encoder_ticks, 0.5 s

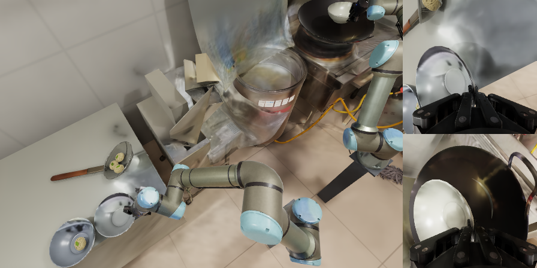R joints 45 -58 57 -118 -85 -98, 696 -785 270, 39 -28 -88, -71 51 -48, 5. L joints 134 -58 89 -151 -84 -100, 448 957 54, 28 40 -87, -49 -72 -49, 5. Camera 1 745 1122, 50 -24 -83, -55 -83 -9
2557,1384,2692,711,1080,938,5,3569,1386,3065,333,1091,914,5

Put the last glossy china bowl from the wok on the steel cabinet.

2557,1384,2692,710,1080,938,0,3569,1386,3065,333,1091,914,26
